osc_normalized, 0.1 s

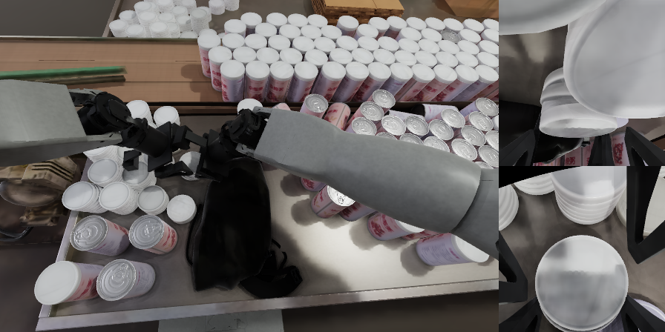R 534 15 31, 10 58 -81, 99 -16 0, 62. L 538 48 53, 6 -50 -86, 99 11 0, 74. Camera 259 -60 550, 45 -9 -89, -8 -100 6

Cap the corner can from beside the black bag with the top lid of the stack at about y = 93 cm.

[0.000, 0.000, 0.000, 0.000, 0.000, 0.000, -0.33, 0.000, 0.001, -0.011, 0.000, 0.000, 0.000, -0.65]
